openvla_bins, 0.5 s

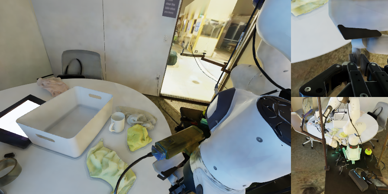R 104 278 357, -19 74 65, 87 -18 46, 16. Camera 594, 14 -84 -53

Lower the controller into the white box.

89 84 136 144 116 114 0
